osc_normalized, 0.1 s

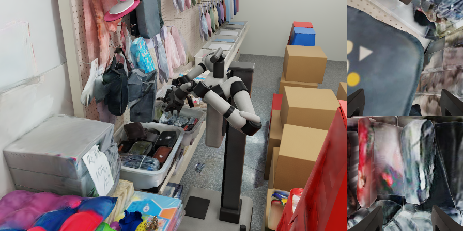R 291 -193 789, 1 5 -100, 100 -4 1, 40. L 197 283 1068, 71 1 -70, -41 82 -40, 62. Camera -287 1737 1750, 26 -86 -43, -96 -29 0

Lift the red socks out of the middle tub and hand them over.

[-0.033, -0.001, -0.020, 0.030, 0.005, -0.017, 0.43, -0.006, 0.053, -0.043, -0.002, 0.060, 0.026, -0.43]
